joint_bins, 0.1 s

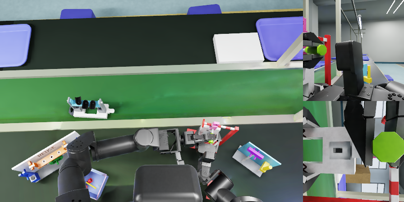R joints 14 -33 40 -93 -15 -31 -52, 388 -231 136, 98 -20 2, -20 -98 0, 80. L joints -47 23 -88 -94 -45 -10 12, 322 -214 246, 9 -100 0, 1 0 -100, 15. Camera 76 23 1252, 38 2 -92, 1 -100 -2

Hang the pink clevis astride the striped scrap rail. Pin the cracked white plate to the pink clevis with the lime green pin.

128 128 128 128 127 128 128 92 128 128 128 129 128 127 128 0
